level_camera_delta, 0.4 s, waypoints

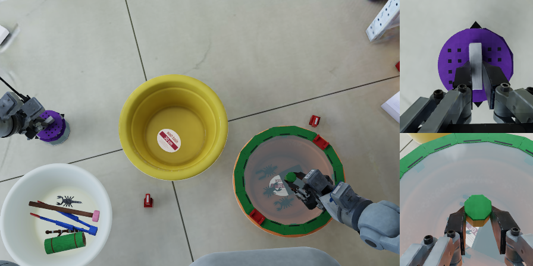R 238 1294 190, -51 73 45, 67 0 75, 26. L -433 1354 355, 27 93 25, 68 0 -73, 12. Camera 1433, 0 97 23, 100 0 0

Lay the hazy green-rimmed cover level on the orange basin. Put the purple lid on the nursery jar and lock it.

R501502497499500500474 L504500497500500500488
